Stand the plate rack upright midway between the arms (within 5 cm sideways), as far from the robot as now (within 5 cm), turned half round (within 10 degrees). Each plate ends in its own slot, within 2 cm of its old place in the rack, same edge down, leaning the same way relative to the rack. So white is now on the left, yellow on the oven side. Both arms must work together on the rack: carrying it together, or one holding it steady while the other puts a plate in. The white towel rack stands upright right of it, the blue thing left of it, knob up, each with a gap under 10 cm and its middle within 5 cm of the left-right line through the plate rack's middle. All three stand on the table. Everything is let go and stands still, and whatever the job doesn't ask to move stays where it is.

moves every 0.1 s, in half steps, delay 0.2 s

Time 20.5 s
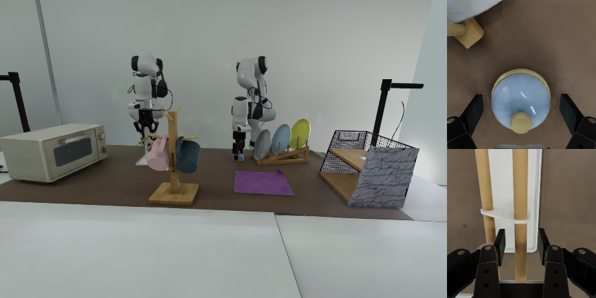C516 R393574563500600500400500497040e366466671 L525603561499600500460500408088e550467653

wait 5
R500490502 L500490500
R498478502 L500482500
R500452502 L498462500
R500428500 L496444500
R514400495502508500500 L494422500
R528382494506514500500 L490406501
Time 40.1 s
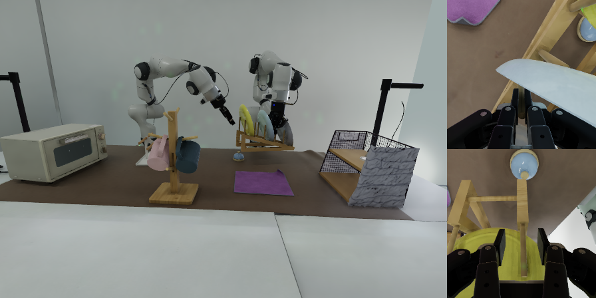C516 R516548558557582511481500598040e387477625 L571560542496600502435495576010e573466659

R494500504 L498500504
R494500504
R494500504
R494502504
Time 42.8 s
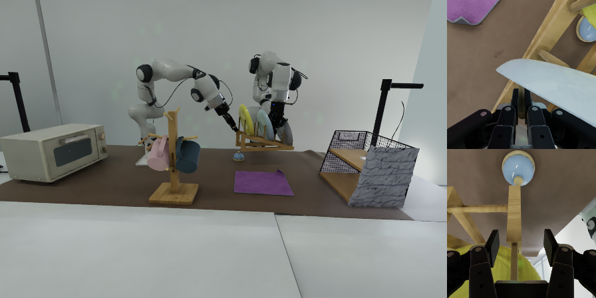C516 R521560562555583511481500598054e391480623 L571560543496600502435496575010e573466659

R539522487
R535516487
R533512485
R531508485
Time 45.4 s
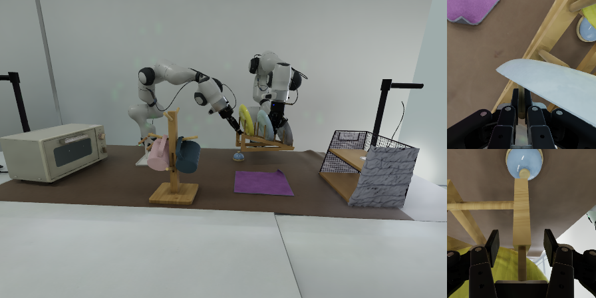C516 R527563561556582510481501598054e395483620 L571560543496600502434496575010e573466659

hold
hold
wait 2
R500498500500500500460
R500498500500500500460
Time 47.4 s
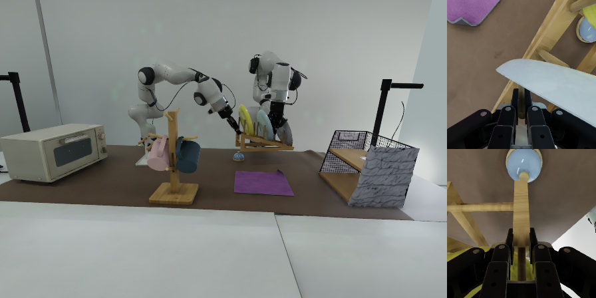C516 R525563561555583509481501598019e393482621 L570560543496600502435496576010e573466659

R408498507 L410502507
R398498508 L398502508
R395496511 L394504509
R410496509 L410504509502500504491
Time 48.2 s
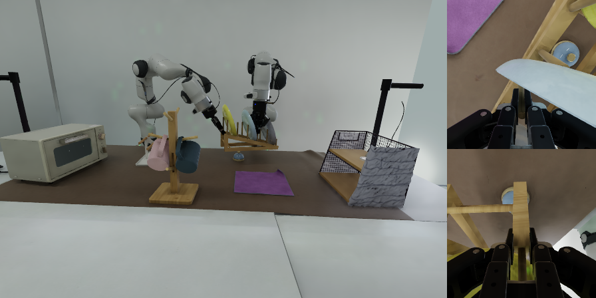C516 R499563562555583510482500598019e382472633 L544560544498600501435498576010e570465658

R410492507 L410500507
R420492506 L420500506
R414490507 L414500505
R410490507 L410500505
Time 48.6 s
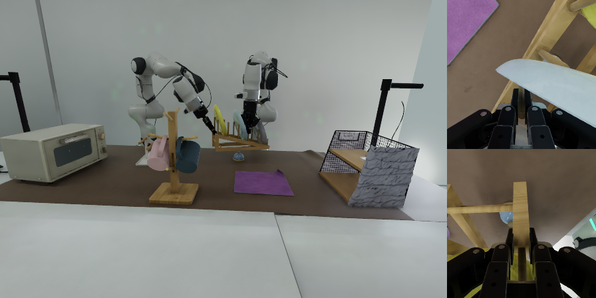C516 R488564562555583510482500598019e378469639 L533560544498600501435497576010e568465656

R420490506 L418500505
R414490507 L414500505
R412490507500496494490 L410498505
R422490508500496494490 L420498506
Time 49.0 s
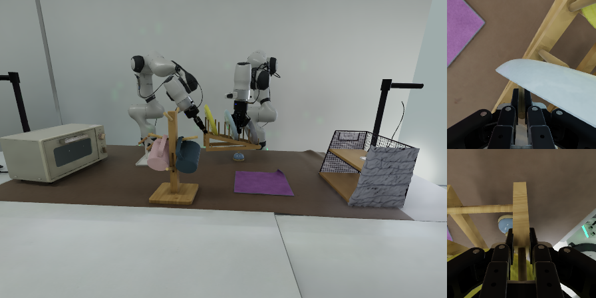C516 R476564563554583510482500598019e376467646 L521560545498600501435497576010e566465653

R416488507500496494490 L416498505
R414488507500496494490 L412498505
R424488506498498494490 L422498502
R418488507498498494490 L418498503504498502491
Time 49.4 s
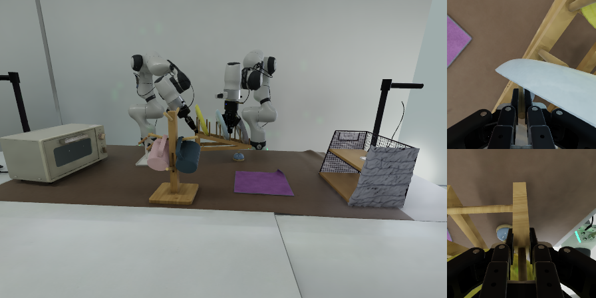C516 R463564563554583511482499598019e373466653 L509560546498600502435497576010e564465649

R416488509498498494490 L414498503
R424488508498496494490 L424496504
R420490508497496492490 L420500504
R418492507497496492490 L416500503
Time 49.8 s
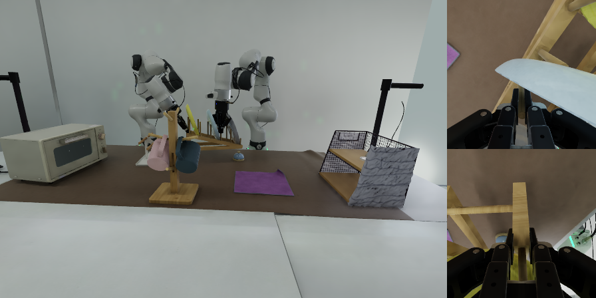C516 R451564564554584511482499598019e371465659 L496560546497600502435497576010e560465644

R432492505497496492490 L430500502
R432508505495496492490 L432516502
R434522503495496492490 L432532500
R446544502495496492490 L444552499
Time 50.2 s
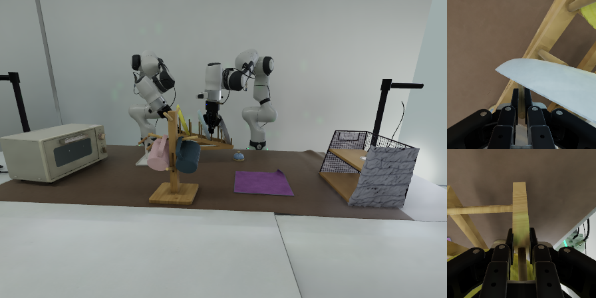C516 R439565565554583512482497598019e370465662 L484561547497600503435496576010e557466639

R460554499495496492490 L458560497
R480542498493496493490 L477550494
R497538490493496493490 L495544488
R507534487493494493490 L507540487
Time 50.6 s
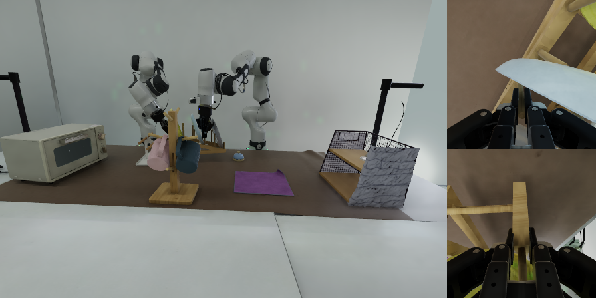C516 R430573567554583512483496599019e369465663 L475570549496600504436494576010e554468634

R511534485493494493490 L511536489
R513528487493492493490 L515532491
R515526489493492493490 L517530493
R515524489493492493490 L517526493
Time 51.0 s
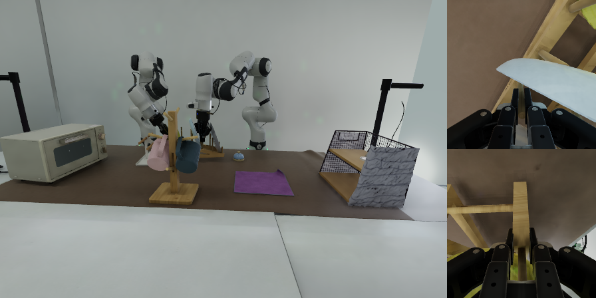C516 R429578567554583512484496599019e369465661 L474575548496600505436494576010e552469630

R515522489491492493490 L517524493
R515520491491492493490 L518522495
R515520491493492493490 L518522495
R515520491493492493490 L518524495
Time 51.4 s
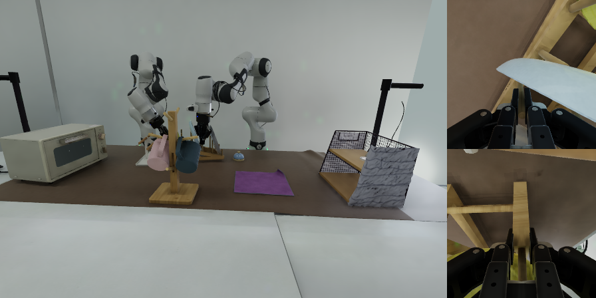C516 R429580567554583512484497599019e369465659 L474577548496600505436494576010e552469629

R515518491494492495490 L518520495
R517514491494494495490 L519516492
R517508491494494495490 L519510492
R517506491493494493490 L520506494
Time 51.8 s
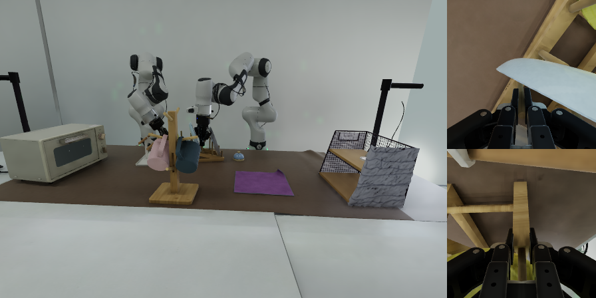C516 R429583567554583512484497599019e369465657 L473580548496600505435493576010e551469628

R517504491493492493490 L520506494
R517504491493492493490 L520506494
R515502491494494495490 L518506495
R513500493496494496490 L516504497
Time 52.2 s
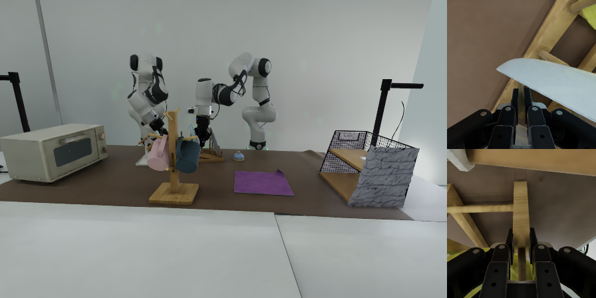C516 R429583566555583511483498598019e369465657 L474580548496600504435494576010e551469628

R511500493 L514504499
R510500495 L512502501
R508498495 L512502503
R506498496 L510502503
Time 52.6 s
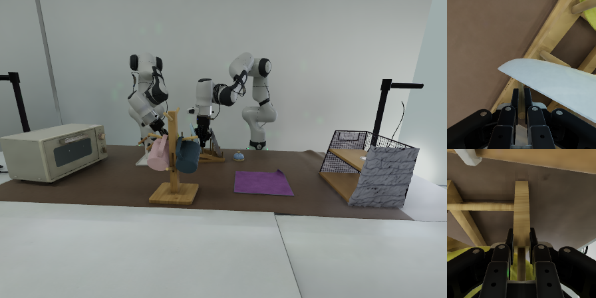C516 R430583566556582511481500598019e369465656 L475580547496600504434495575010e551469628

R506498496 L508502503
R504498496 L506502505
R500498496500502500534 L504502506500502498526
R500498496500502500534 L504502506500502498526
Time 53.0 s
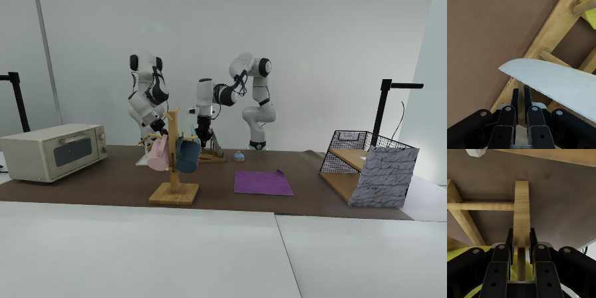C516 R431584566556582511480500598019e369465655 L475580547496600503434495575010e552469628

R498498496500502500534 L502502506500502500526
R498498496500502500523 L495502508502502500514
R498496496500502500510 L487500511
R498496496 L485500509
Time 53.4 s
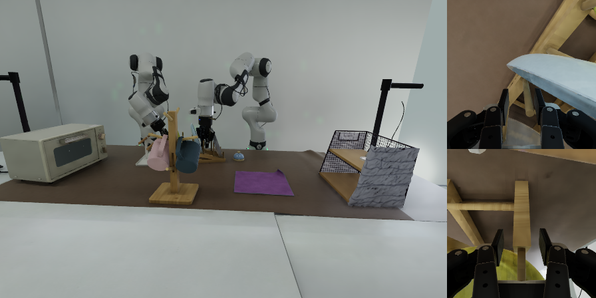C516 R431584566556582511480500598053e369465655 L478581546498600503434496575035e552469629

R498496496 L489500507
L492500505
L494500502
L496500500
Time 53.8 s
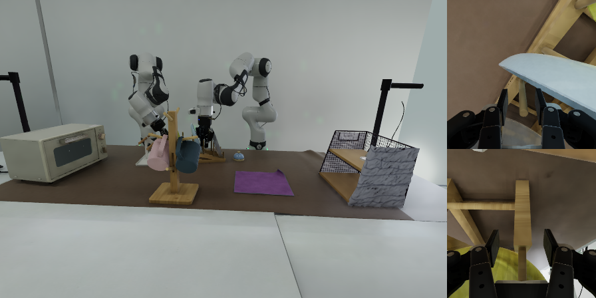C516 R431583566556582511480501598053e369465655 L476581547498600503434496575036e552469629

L496500500
hold
R494492500 L498488498
R490484501 L498478498
R478466498 L498454498
R468450499 L500434500
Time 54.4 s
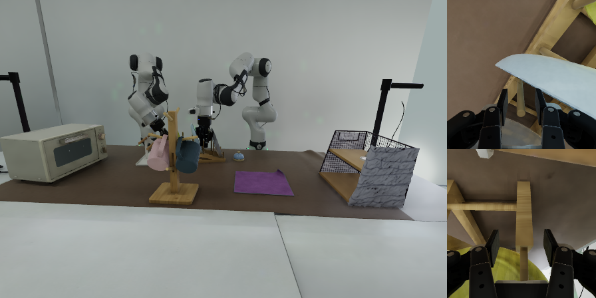C516 R431583565556582510481501598053e369465655 L476580547498600503435496576036e552469630

R452426502 L500404500
R438408505 L502384502
R430392508 L504368502
R431380510502498506500 L506360502
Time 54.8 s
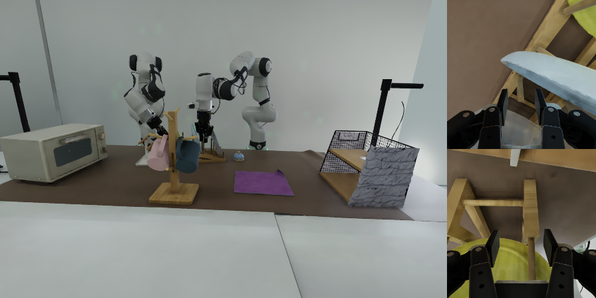C516 R426576562558581510481501598053e368465658 L476569547498600503434497575035e553468632

R439382513502498506500 L520370502
R447388514502498506500 L534380501
R457406516503498508500 L544408500
R465422515503498508500 L550428500
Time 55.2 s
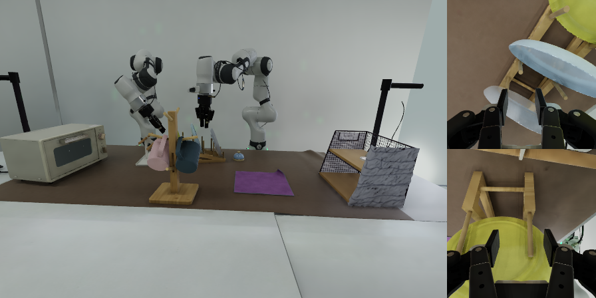C516 R418558560559580510481502598053e367465665 L478549548498600502434497575035e556467638

R471446516503500508500 L542452501
R477462516503500508500 L534466501
R482478520505500508500 L520482500
R484488521505498508500 L510490499
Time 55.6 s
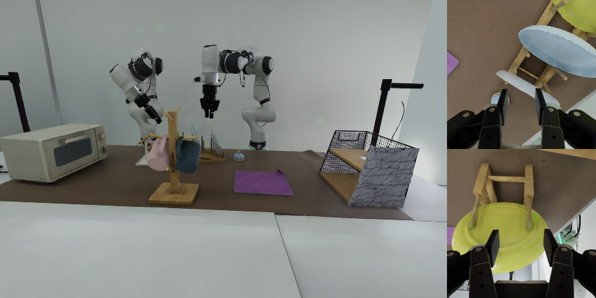C516 R415548559559580509481503598053e367465669 L485539548499600502434497575035e558466642

R486494521505498508500 L504496500
R486496519503498508500 L504498500
R486498519503498508500 L504498500
R486496519503498508500 L504496500
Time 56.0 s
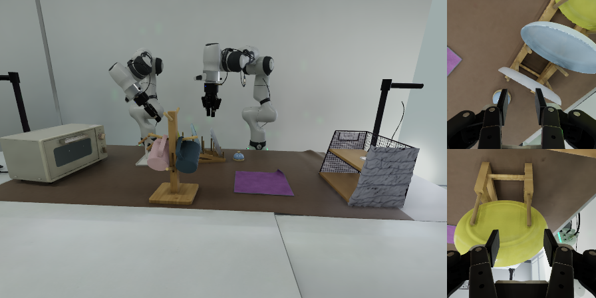C516 R415547559559580509481502598053e367465670 L485538548499600502434497575035e558466643

R489496517502500506500 L504496498
R493494513 L502498498
R495498508 L500498500
R496500504
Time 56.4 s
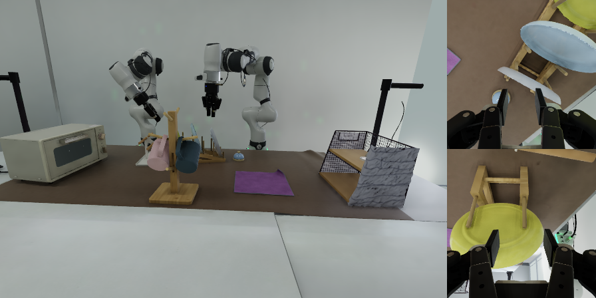C516 R413546561556582511480500598053e367466671 L486538547497600503434496575035e559466643

R498504502
R500506502
R500506502
R500506502
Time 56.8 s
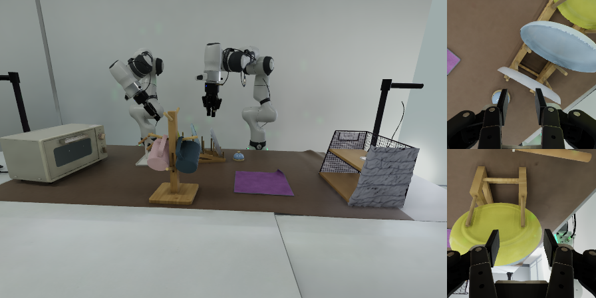C516 R413546562556582511481500598053e367466671 L486538548497600504435495575035e559466643

R500504500
hold
hold
hold
hold
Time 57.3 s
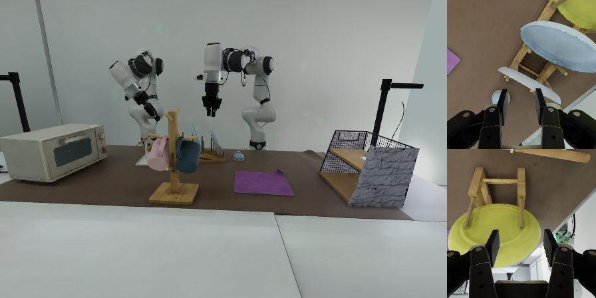C516 R413547562556582511481500598053e367466671 L486538548497600504435495575035e559466643

hold
hold
hold
hold
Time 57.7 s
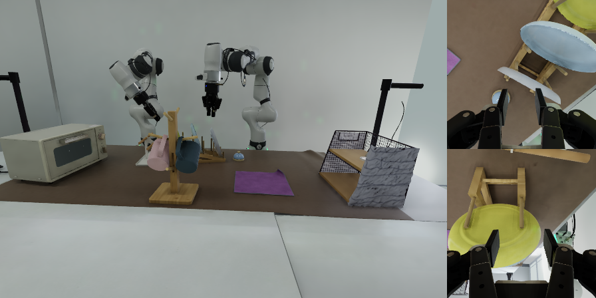C516 R412547562556582511481500598053e367466671 L486538548497600504435495575035e559466643

hold
hold
hold
hold
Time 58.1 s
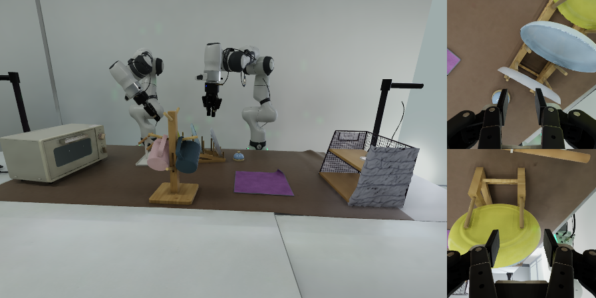C516 R412547562556582511481500598053e367466671 L486538548497600504435495575035e559466643

hold
hold
hold
hold
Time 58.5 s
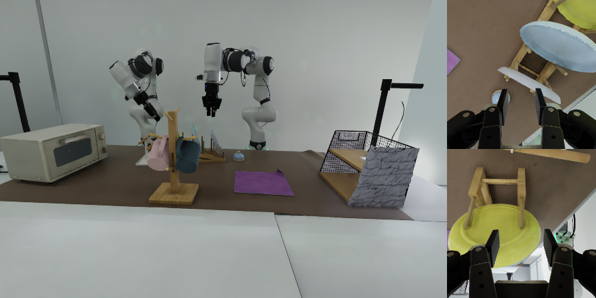C516 R412547562556582511481500598053e367466671 L486538548497600504435495575035e559466643

done
